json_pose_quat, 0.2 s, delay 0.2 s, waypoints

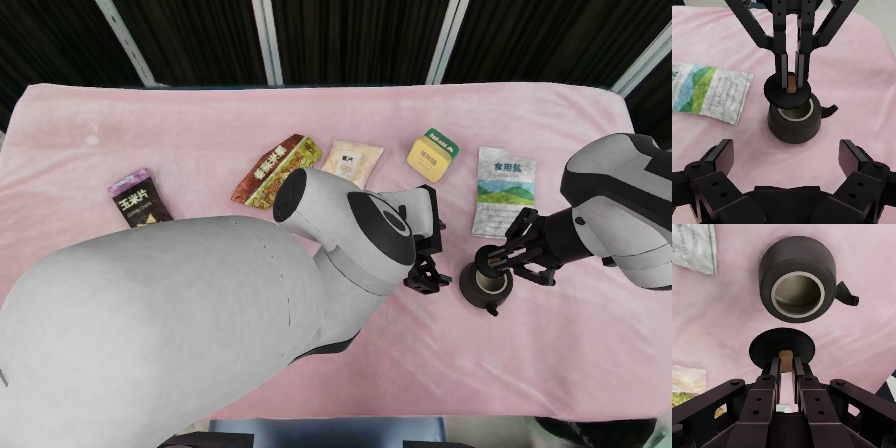R 383 -281 150, -4 51 -86, -99 -12 -2, 9. L 384 -179 163, 4 -71 -71, -100 -5 0, 85. Camera 150 -8 862, 37 1 -93, 4 -100 1
{"right": {"position": [0.383, -0.281, 0.150], "rotation": [0.184, -0.723, 0.639, 0.190], "gripper": 0.009}, "left": {"position": [0.384, -0.179, 0.163], "rotation": [0.264, 0.671, -0.635, 0.278], "gripper": 0.085}}

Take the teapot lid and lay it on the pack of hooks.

{"right": {"position": [0.382, -0.236, 0.175], "rotation": [0.177, -0.707, 0.657, 0.193], "gripper": 0.000}, "left": {"position": [0.384, -0.179, 0.162]}}
